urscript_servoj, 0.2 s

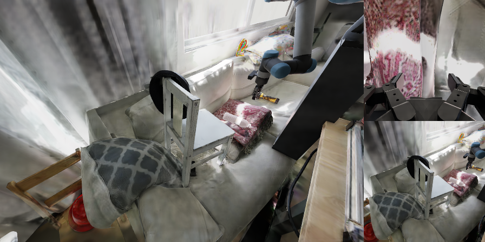R joints -226 1 123 -215 -92 -46, 312 -145 264, 0 -5 -100, 1 -100 5, 73. Camera 123 820 822, 52 -51 -68, -74 -67 -6
servoj([-3.9463, 0.0112, 2.1405, -3.7602, -1.6074, -0.8116])
rq_move(36)

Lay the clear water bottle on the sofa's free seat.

servoj([-3.6800, 0.0298, 2.1445, -3.7819, -1.6322, -0.5454])
